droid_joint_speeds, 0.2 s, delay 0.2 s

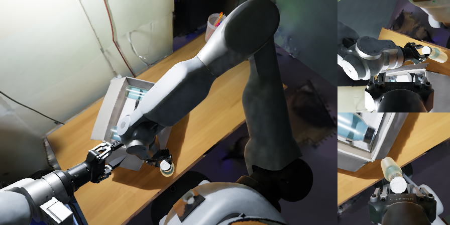R joints -122 -77 87 116 -130 13 65, 221 -30 223, -32 -9 -94, -46 -86 23, 44. L joints 87 18 -68 -128 -41 -19 51, 311 50 434, 8 -77 -64, -39 56 -73, 57. Camera 147 11 963, 30 -25 -92, -63 -77 0

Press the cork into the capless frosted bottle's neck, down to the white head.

[-0.01, 0.00, 0.01, -0.06, -0.03, -0.01, 0.03, 1.00, 0.00, 0.00, 0.00, 0.00, 0.00, 0.00, 0.00, 0.44]
